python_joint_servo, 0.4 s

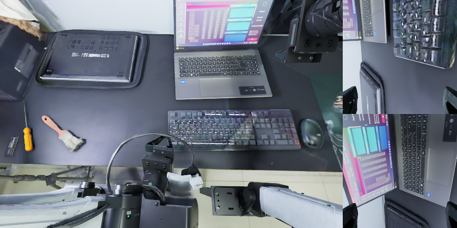R joints -2 82 98 -70 -2 88, 346 -239 317, 59 1 -81, -81 -1 -59, 85. L joints -91 67 33 -36 -54 15, 132 15 118, 80 -21 -56, -57 -1 -82, 85. Camera 49 -1 571, 39 1 -92, 1 -100 0
right.servo_j([-0.041, 1.434, 1.709, -1.218, -0.036, 1.527])
right.gripper.move(0.085)
left.servo_j([-1.581, 1.176, 0.572, -0.627, -0.935, 0.257])
left.gripper.move(0.085)

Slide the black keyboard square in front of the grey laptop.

finish()
